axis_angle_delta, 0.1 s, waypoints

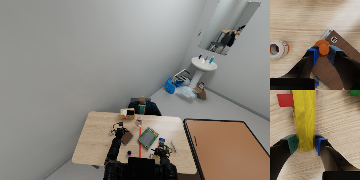R 200 -202 18, 10 -3 -99, -35 -94 0, 30. L 393 180 92, 50 -1 -86, 0 -100 1, 17. Camera -75 47 1195, 70 1 -72, 4 -100 2

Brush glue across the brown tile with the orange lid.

right rotation: -0.35 -0.87 0.34 0.6; gripper: 0.0
left position: -0.2 0.2 -0.4; rotation: 0.60 0.63 -0.50 0.3; gripper: 0.0
